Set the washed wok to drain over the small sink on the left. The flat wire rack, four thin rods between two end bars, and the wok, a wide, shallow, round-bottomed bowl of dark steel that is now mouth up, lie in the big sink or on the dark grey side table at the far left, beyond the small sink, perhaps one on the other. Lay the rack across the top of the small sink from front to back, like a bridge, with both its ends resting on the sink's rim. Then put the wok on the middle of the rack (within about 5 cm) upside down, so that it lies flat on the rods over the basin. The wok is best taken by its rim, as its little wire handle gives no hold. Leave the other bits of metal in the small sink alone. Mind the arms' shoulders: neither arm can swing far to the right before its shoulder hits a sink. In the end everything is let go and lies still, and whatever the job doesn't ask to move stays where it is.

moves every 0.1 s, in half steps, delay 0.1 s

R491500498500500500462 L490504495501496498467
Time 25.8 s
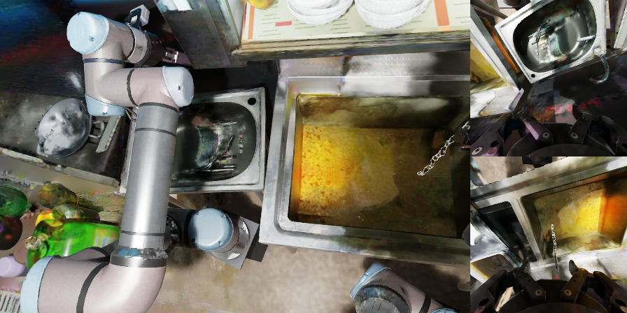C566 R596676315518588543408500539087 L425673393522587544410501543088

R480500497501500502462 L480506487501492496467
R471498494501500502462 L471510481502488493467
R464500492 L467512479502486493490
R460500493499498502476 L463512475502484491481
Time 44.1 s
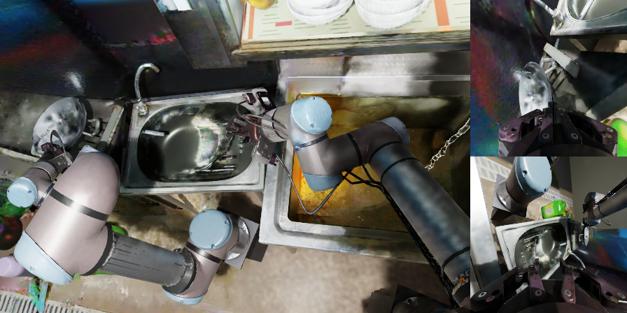C566 R457704344433571522433430523050 L293733359474567569529574439006

L516448483
L514452485
L511462488
L506472492
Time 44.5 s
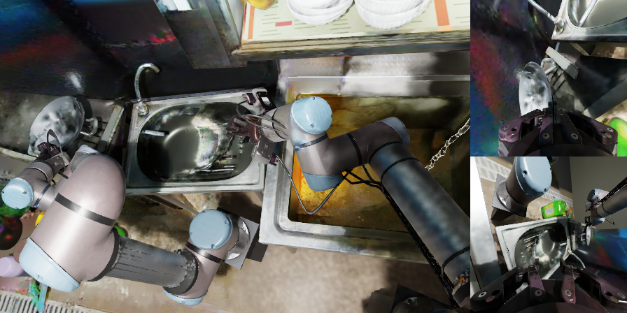C566 R457704344433571522433430523050 L295727357474567569529574439006

L503482497
L501486498
L500490500
L500490500
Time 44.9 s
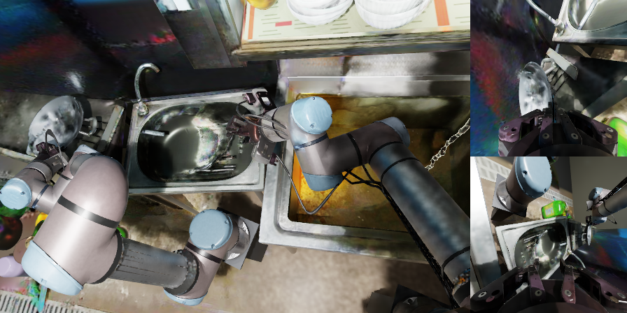C566 R457704344433571522433430523050 L295725356474567569529574439006

L500492500
L500494500
L498496501
hold
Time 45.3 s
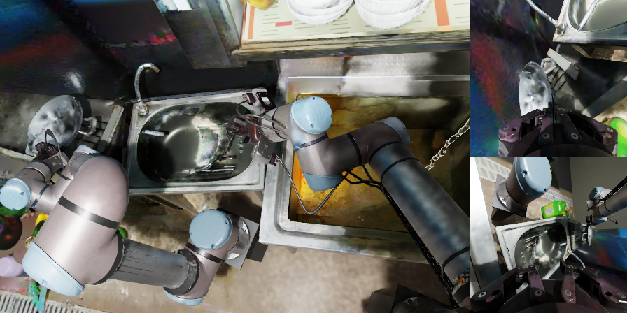C566 R457704344433571522433430523050 L296724356474567570528574439006

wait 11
R492500502 L508494491498508501494
R483500505501498502500 L514486485496514501494
R475500507 L520480477495522504494
R469502507 L526470474493526506494
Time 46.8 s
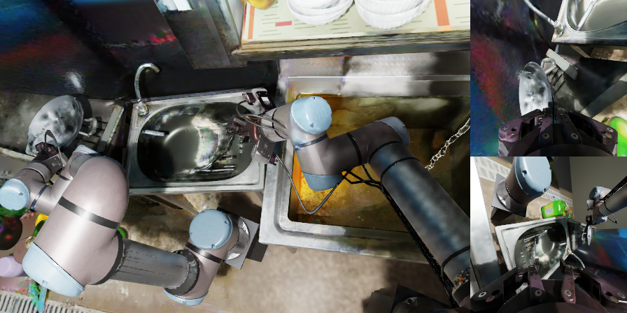C566 R457704345433571523433429523050 L296724355476567570527574438006

R465504508 L527470473493532504494
R462504507501496502500 L529468472495534504494
R461504508 L531468472494536502494
R467504508 L526472476496532501494
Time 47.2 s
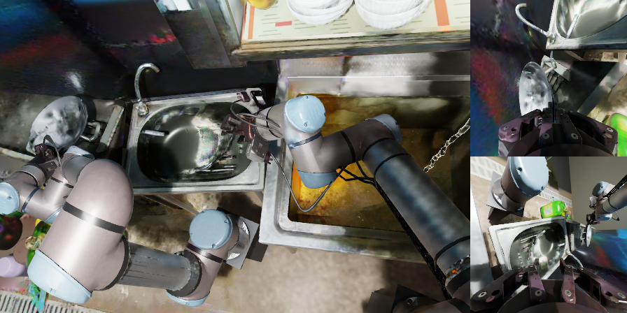C566 R453704346432570522433429522050 L299721352483569570517572433006

R463504509 L529472477496534501494
R461504510501498502500 L530470476498538501494
R459504510 L531472478498538501494
R455504511501496502500 L534472480498542501494
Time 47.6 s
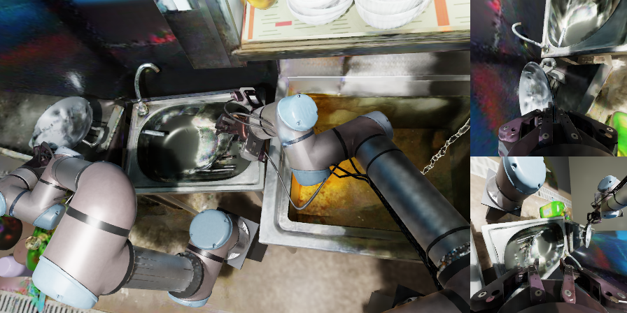C566 R449705347432570522434428521050 L302718349493570571507571430006

R453506512 L534472480498542501494
R455506511 L534474481498542501494
R453506510501496502500 L535474483498544501494
R453506510 L535476485498544501494
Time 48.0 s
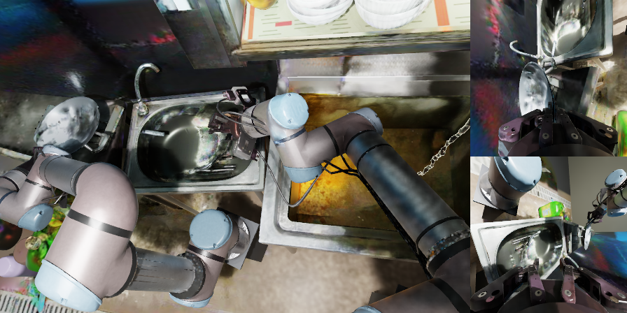C566 R443705348431569521434428520050 L306715347505571570494570429006

R455504509 L534478488498542499494
R453504510501498504500 L535480492499544498494
R453504512 L536484494499544498494
R455506511501496504500 L536484494499542498494
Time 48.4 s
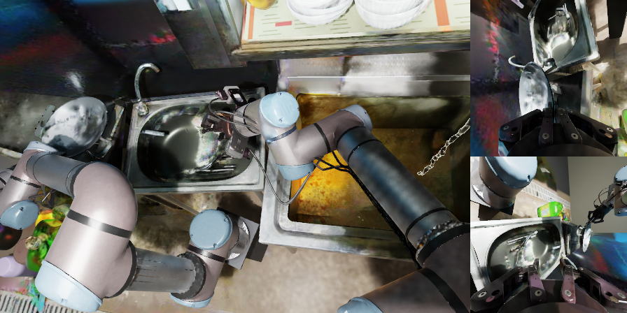C566 R438705349430568520434427519050 L310713345518572567481569430006

R453506512 L536486495500544500494
R453506510 L539488499500544500494
R455504509 L537490499500544500494
R453504510501496502500 L540492503500544500494
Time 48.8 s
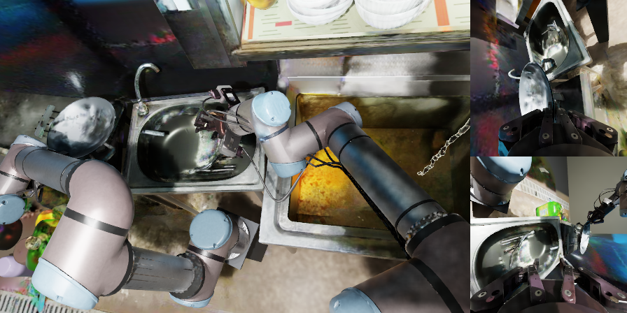C566 R433706351429567520435426518050 L314711344530572563469569435006

R453504510 L543494504501544498494
R455506511 L541494504501542498494
R453506510501496502500 L544496508501542498494
R453506512 L547498509501544498494
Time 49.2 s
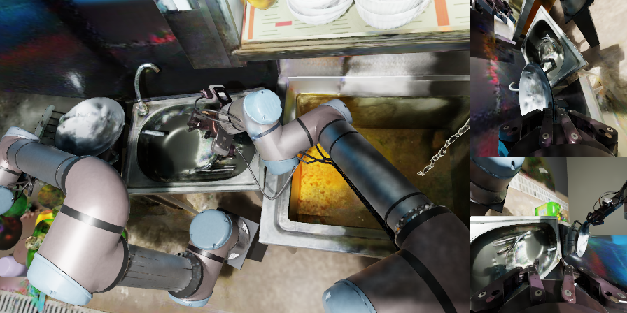C566 R427706352428567519435425517050 L319710345541572556458569442006

R453506510 L547500511501544498494
R457504509499498502500 L550502512501542498494
R459504508 L548502515503540497494
R461504510501498502500 L549504517503536495494
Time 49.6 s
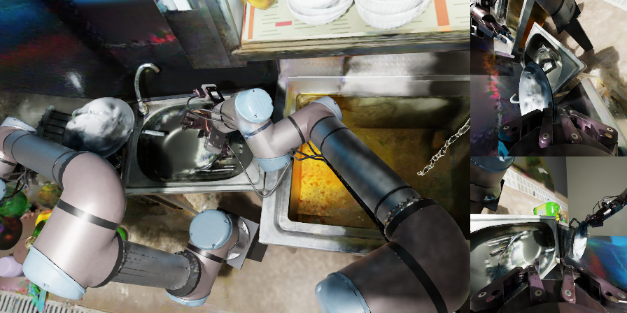C566 R422706353427566518436425516050 L324710346551571548449570450006

R463504509 L546504515503534495494
R467504508 L547506517503530495494
R469506507501498502500 L547508517503528495494
R471506507 L547508517503526495494
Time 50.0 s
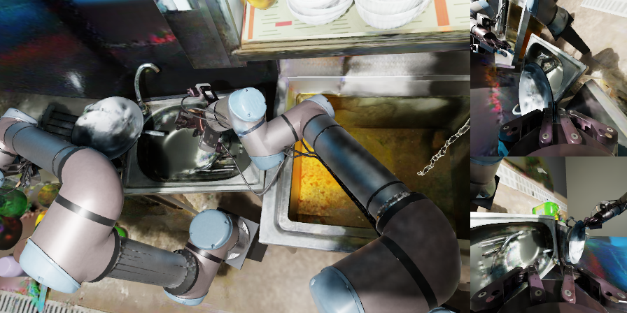C566 R418707355427565518436424515050 L330711348558570541443571459006

R473506506 L546508520503526495494
R472504504 L545508518503524495494
R476504503501498502500 L538508516501520496494
R478504502 L536508514501518496494
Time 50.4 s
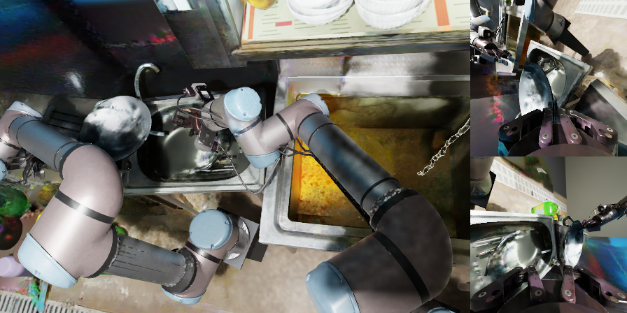C566 R415707355426565518437424515050 L335712350563569536440573466006

R482504503 L534508515501514496494
R484504503 L531508514501512496494
R486502502 L531508512501510496494
R486502502 L528510510501510496494
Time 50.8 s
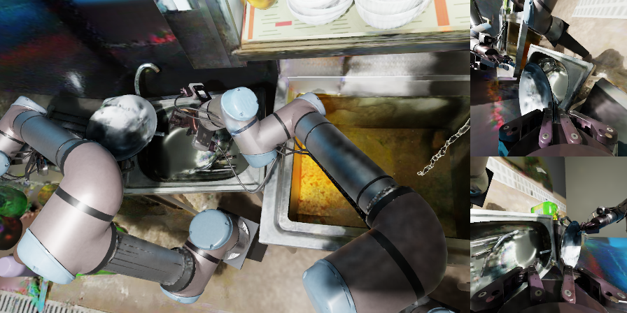C566 R413707356426564518437423514050 L339713352566568532439574471006

R488502502 L526508511501508496494
R488504502 L524508510501508496494
R490504501 L524506510501506496494
R492504500498498501500 L521506508501506496494
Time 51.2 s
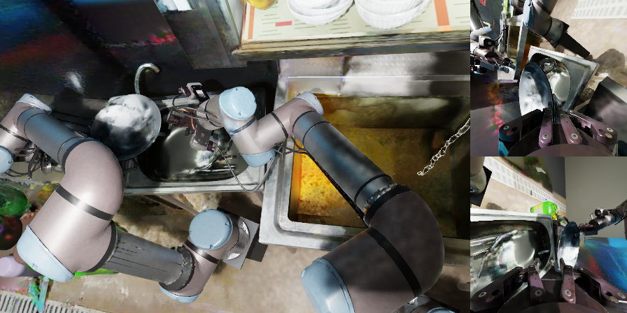C566 R412707356425564518437423514050 L342714354568567530439575473006

R492504500 L519506507501506496494
R492504500 L516504506
R494504500 L516504506
R494504500 L514504506
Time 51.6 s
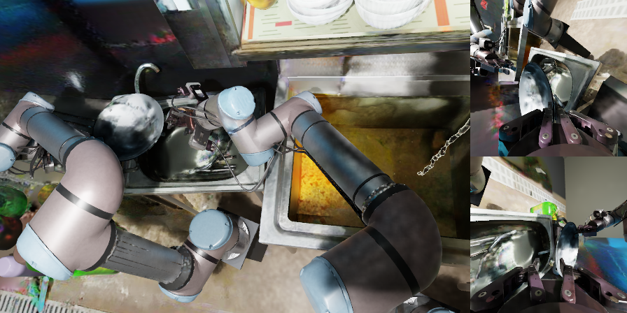C566 R411707357425564517438423514050 L344714354570566528439575475006

R494504500 L514504504499504498494
R493504498 L514502504
R493504498 L511502503
R495504497 L511502503
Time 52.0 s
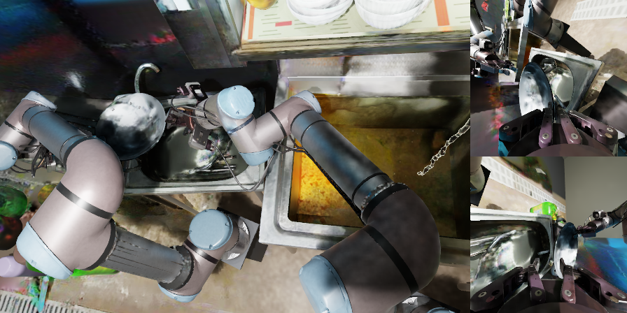C566 R410707357425564517438423514050 L345715355571565527439576476006

R496504499 L511502503499504498494
R496504499 L511500503
R496502499 L511500503
R496502501 L511500501
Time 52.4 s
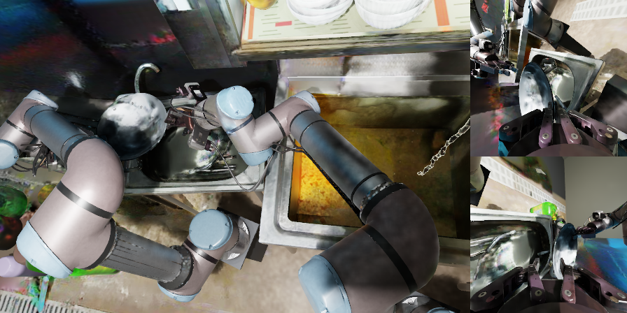C566 R410707357425564516438423514050 L346715356571565527439576477006

L509502502501502498494
R498502501 L511502501
R498502501 L511502503
L509500503501502498494
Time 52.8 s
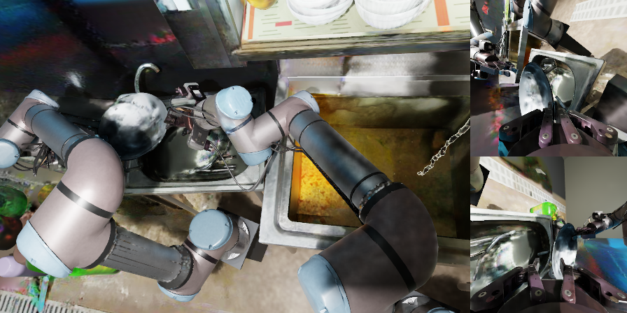C566 R409707357425564516438423514050 L346716356571565526439576477006

L507500502
L506498500
L504498499
L504498499
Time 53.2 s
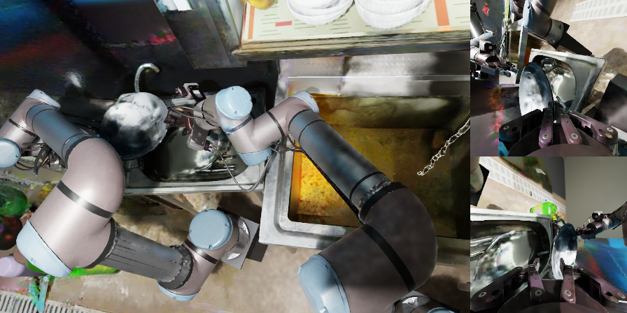C566 R409708357425564516437423514050 L347716356572564526439576478006

hold
hold
hold
hold
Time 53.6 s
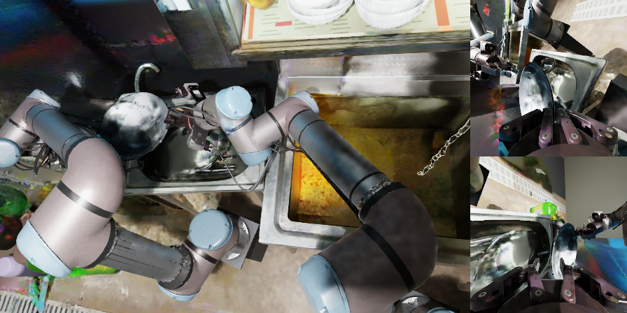C566 R409708357425564516437423514050 L348716356572564526440577478006

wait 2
R490506503
R483512505
R475518506
R471520507
R471522507
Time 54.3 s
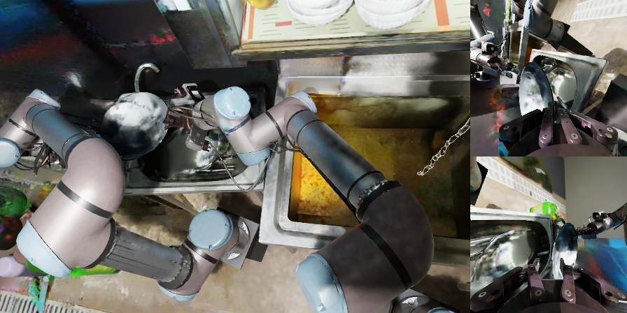C566 R407709357425564516438423514050 L348715356572564526440577478006

R473520506
R475520506
R477518507498500499500
R479516506
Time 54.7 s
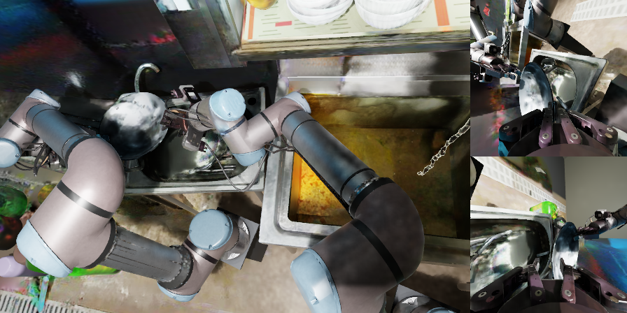C566 R404711358425564516438423514050 L348715356572564526440577478006

R481514506
R483514505
R484512503
R486512502
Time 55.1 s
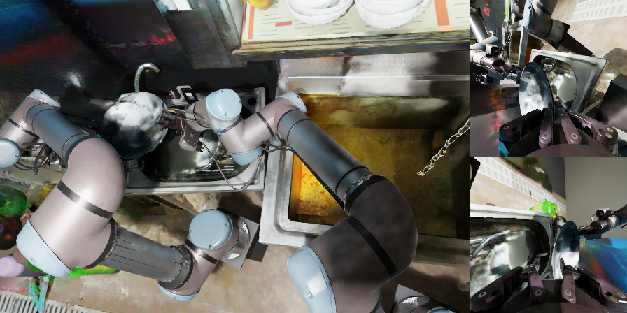C566 R402713358425564516437424515050 L348715356572564526440577478006

R488510502
R490510503
R490508503
R490508503
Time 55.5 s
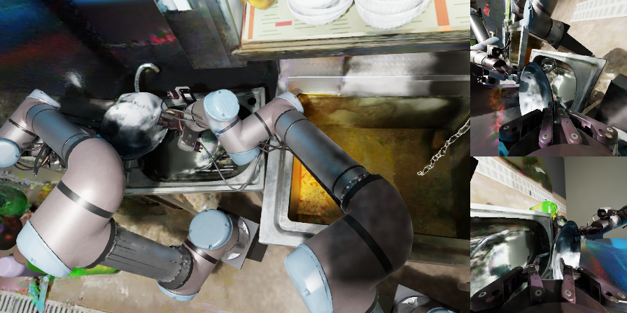C566 R400714359425565516437424515050 L348715356572564526440577478006

R492506502
R492506502
R492506502
R492506502
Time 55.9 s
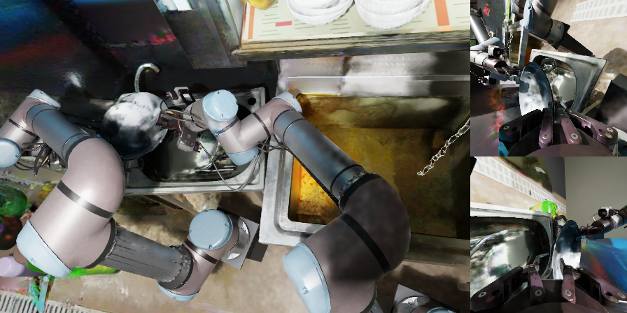C566 R399715359425565516437424515050 L348715356572564526440577478006

R492506502
R494506502
R494506502
R494506500
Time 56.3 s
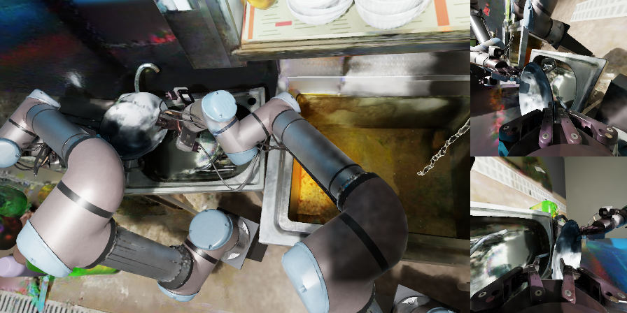C566 R399715359425565516437424515050 L348716356572564526440577478006

R494506500
R492506500
R494504502
R496504501
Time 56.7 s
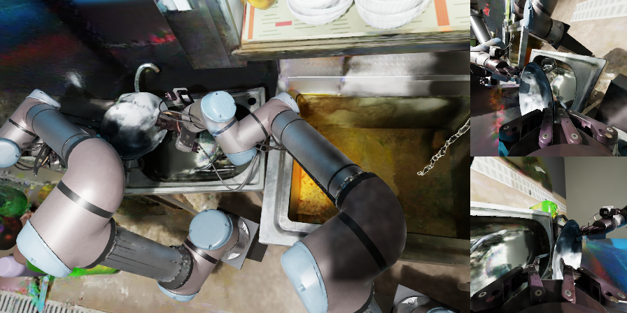C566 R398716359425565516437424515050 L348716356572564526440577478006

R498502501500500500460
R498502501500500500460
R498502501500500500460
hold
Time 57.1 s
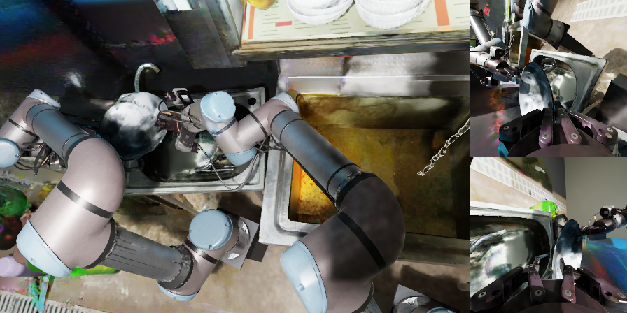C566 R397716359425565516437424515044 L348715356572564526440577478006

R500500500500500500463
R500500500500500500478
R502500501500500500490
R502500501500500500490
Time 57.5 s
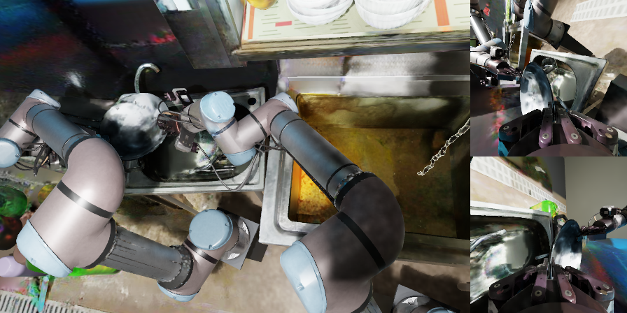C566 R397717359425565516437424515008 L348715356572564526440577478007

R502500501500500500494
R502500499500500500494
R502500499500500500494
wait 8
L500500500500500500538
L500500500500500500538
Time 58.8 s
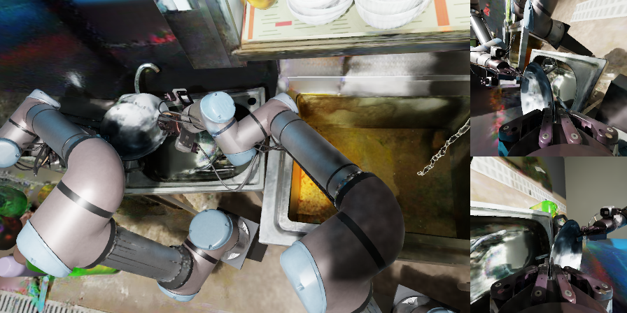C566 R397717359425565515437424515006 L348716356572564526440577478007

L500500500500500500538
L500500500500500500538
R498496501 L500500500500500500527
R498496501 L500500500500500500513
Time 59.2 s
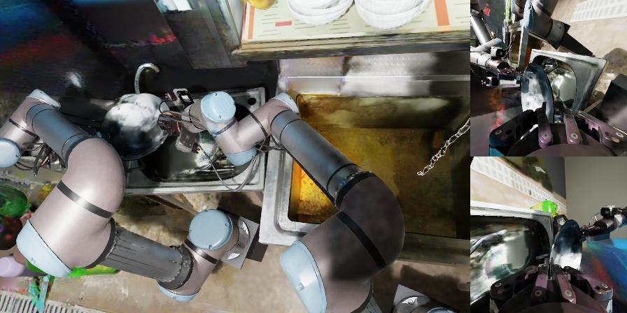C566 R398717359425565515437424515006 L348715356572564526440577478039

R498496501
R498496501
R498496501
hold
hold
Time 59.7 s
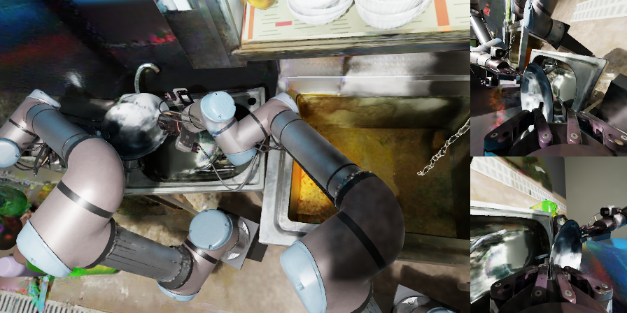C566 R397717359425565516437424515006 L348715356572564526440577478045

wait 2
L489496499499500502500
L479490498499498502500
L468484497497496505500
L462480497497496505500
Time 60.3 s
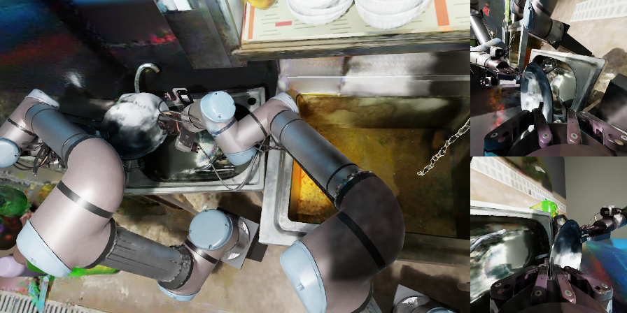C566 R397717359425565516437424515006 L347715356572564526439577478045

L459478496495494506500
L457478496495494506500
L459478496497494503500
R511498497 L459488502493490506500
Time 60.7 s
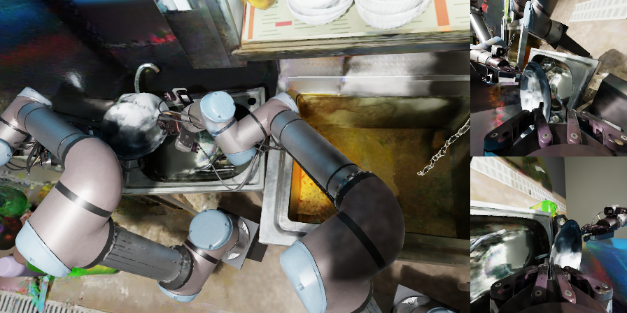C566 R397717359425565516437424515006 L342712356570566527438575476045

R523494493 L461498510493488511500
R534492490 L461508516491484513500
R543484489 L459514523490482516500
R541486490 L465514521490482516500
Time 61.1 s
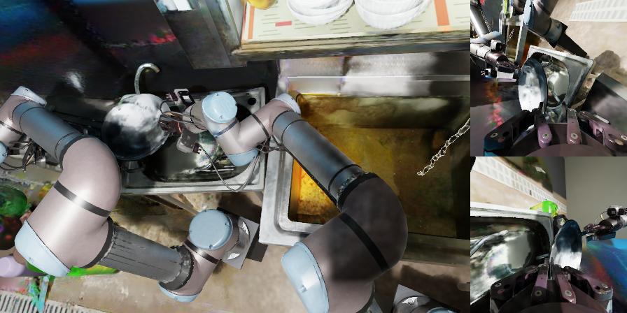C566 R399717359425565515437424515006 L338712356567569528437572472045

R541486490502502499494 L467516522490482516500
R543486489 L467516522490480516500
R545486489 L465518523491480517500
R547484488 L463520524491480517500
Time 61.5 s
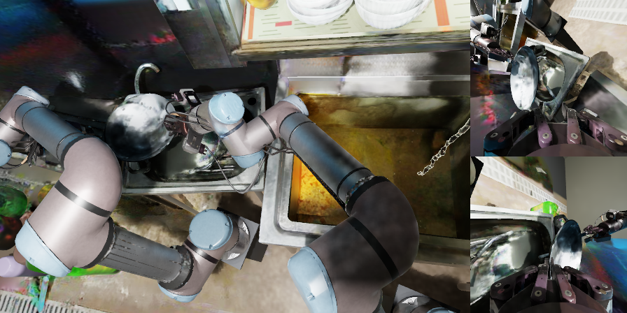C566 R404715357426565516437424515006 L333714359559575530435566463045

R543486489 L467518522490482516500
R543486489 L467518522490482516500
R543486489502502501494 L467518522490482516500
R545486489 L465518523490480516500
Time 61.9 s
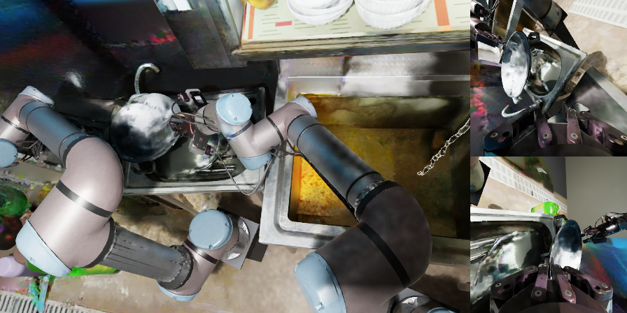C566 R409714356426565517437424515006 L329716362551580531434560455045

R547486488 L463518524489480518500
R543488489 L466516520490482516500
R543488489 L467518522490482516500
R543488489 L467518522490480516500
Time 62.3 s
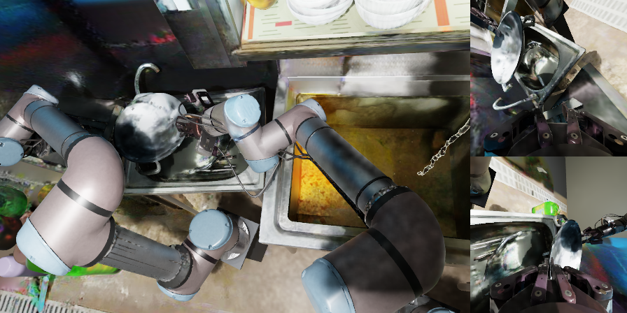C566 R414713354426565518437424515006 L325718365544584531434554448045

R545488489 L465520523491480517500
R547488488 L463522524489478518500
R543490489501502502494 L468518520490482516500
R543490489 L466520520490482516500
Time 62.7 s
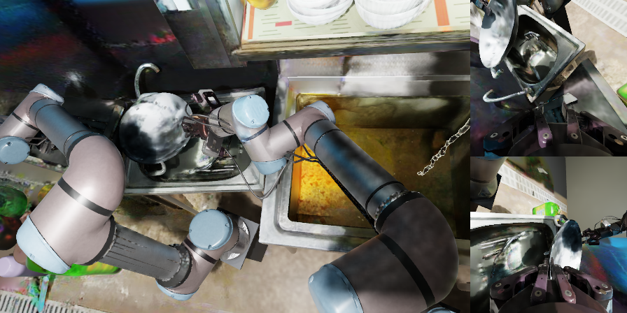C566 R419711353426564518437424515006 L320721368535588531436547439045

R543490489 L467520522490482516500
R545490491 L465522523491480517500
R547490490 L464524525489480518500
R543490491 L467524522490482516500
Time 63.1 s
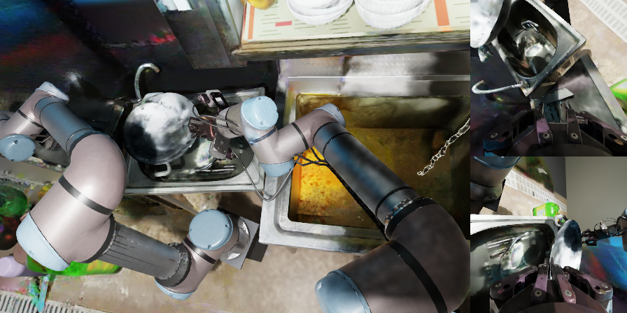C566 R424710352425564518438423515006 L317723370528591530437541434045

R543490491 L467524522490482516500
R543492489 L467524522490480516500
R545492489498502501494 L465526523490480516500
R547492488 L465526523490480516500
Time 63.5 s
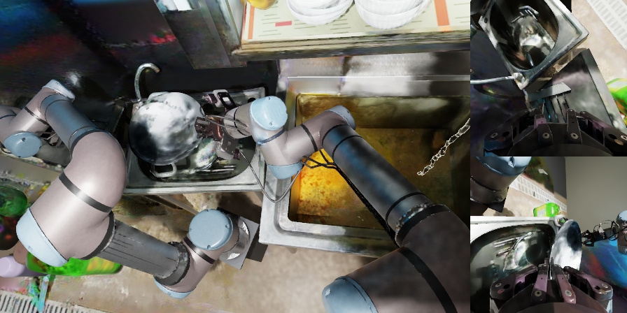C566 R429709350425564519438423515006 L312725373518594528441533426045

R545492489 L467526522490482516500
R545492491 L468526524490482516500
R543494491 L468526524490482516500
R545494491 L466526525490480516500
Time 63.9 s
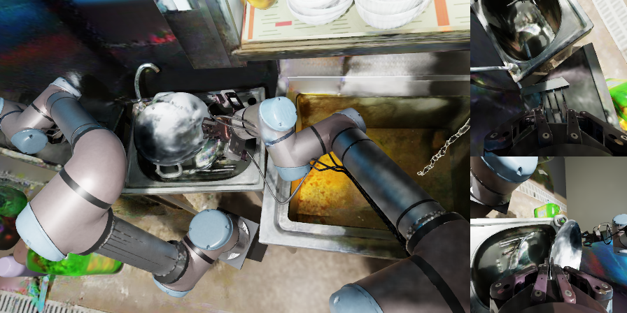C566 R434708349425564519438423516006 L308728376510596525445526421045

R545494491501502502494 L466528525490480516500
R545494491 L466528525490480516500
R543494491 L466528525490480516500
R543494491 L468528526490482516500
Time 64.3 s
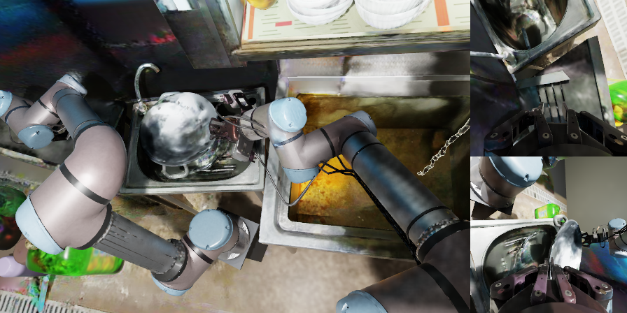C566 R440708348425564519438423516006 L304731379501598521450519415045

R541494492 L468528526490482516500
R539494492 L470526524489484514500
R537496491 L471524523491484513500
R533496492 L473520521493486512500
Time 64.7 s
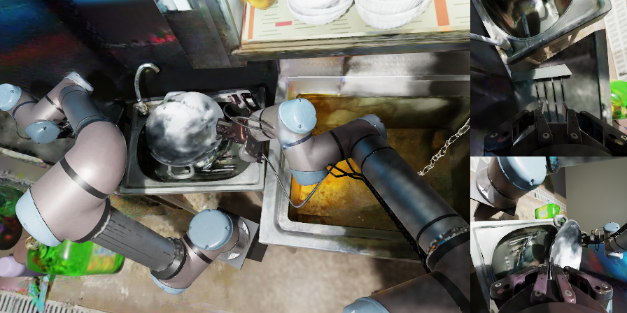C566 R444707347425563520439423516006 L301734381495598517455513412045

R527498494 L478516517495488510500
R525498494 L482516516495490510500
R524498495 L484514515494490508500
R522498496500502500494 L484514515496492507500
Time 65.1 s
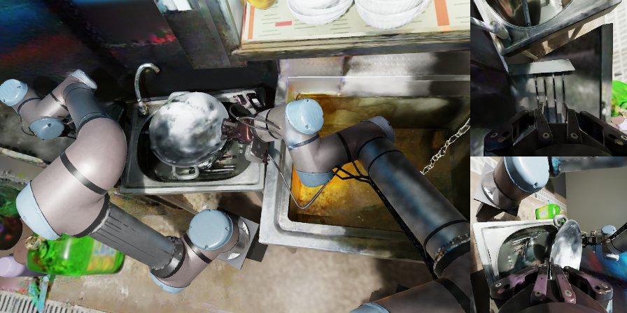C566 R448707346425563520439423516006 L298737384489598514460508409045

R520498496 L486512515496492507500
R518498497 L485512513496492507500
R518498497 L487512512495494506500
R516498497 L488510510497494505500
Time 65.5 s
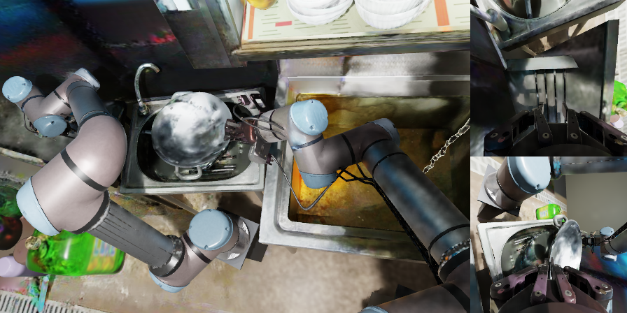C566 R450707346425563520439423516006 L296738385485598512463505407045

R514498498 L488510510497494505500
R514498498 L490508509497494505500
R512498498 L490508509497496505500
R512498498 L492506509497496503500
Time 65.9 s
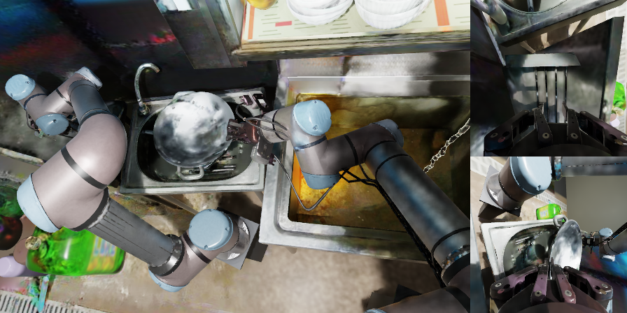C566 R452707345425563520439423516006 L295740386483598510465503406045

R510500497 L492506507
R510500497 L493506506499496502500
R510500497 L493506506
R508498498 L495506506499496502500
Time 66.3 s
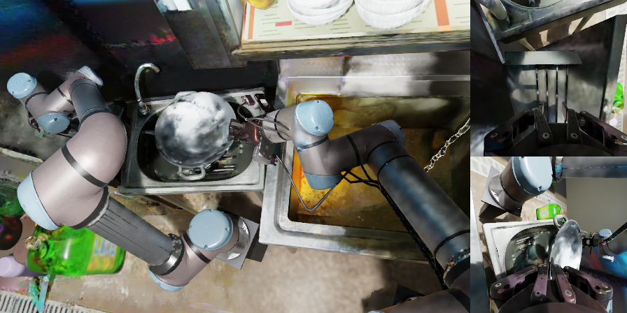C566 R453707345425563520439423516006 L294740387482598509466502406045

R508498500 L493506506
R508498500 L493506506499496502500
R508500500 L493506506
R508500500 L493504506497496503500
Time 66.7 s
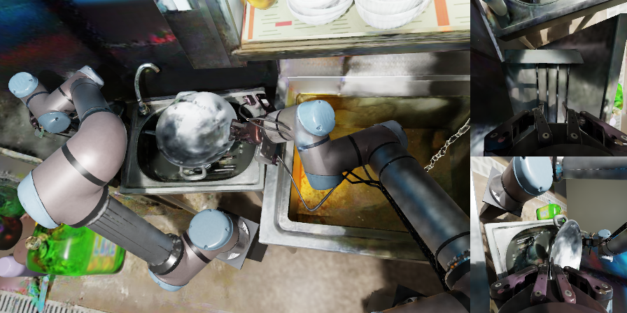C566 R454706345425563520439423516006 L293741388481598508468501405045

R510500497 L493504506
R510498497 L493504506
R508498498 L495504504
R506498498 L497504503
